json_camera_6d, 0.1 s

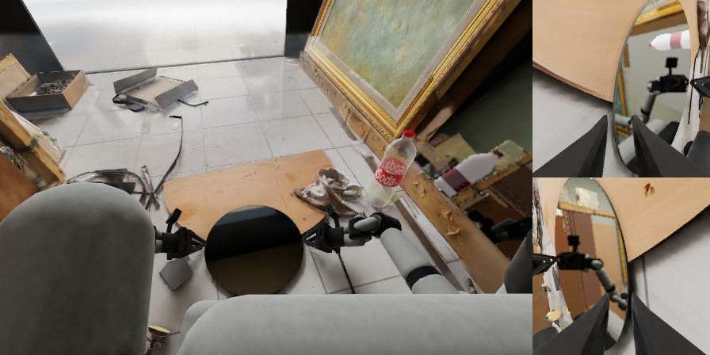R 132 206 776, -74 27 61, 65 51 57, 22. L -209 217 770, 70 24 67, 67 -53 -51, 25. Base. Camera 731, 0 -69 -72
{"right": {"position": [0.132, 0.206, 0.776], "rotation": [0.160, -0.821, 0.548, 0.650, 0.506, 0.567], "gripper": 0.022}, "left": {"position": [-0.209, 0.217, 0.770], "rotation": [-0.230, -0.810, 0.539, 0.672, -0.533, -0.514], "gripper": 0.025}, "base": [0.000, 0.000, 0.000]}

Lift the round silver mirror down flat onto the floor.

{"right": {"position": [0.135, 0.208, 0.778], "rotation": [0.162, -0.818, 0.553, 0.652, 0.509, 0.562], "gripper": 0.022}, "left": {"position": [-0.212, 0.222, 0.770], "rotation": [-0.232, -0.807, 0.543, 0.676, -0.535, -0.506], "gripper": 0.025}, "base": [0.000, 0.000, 0.000]}
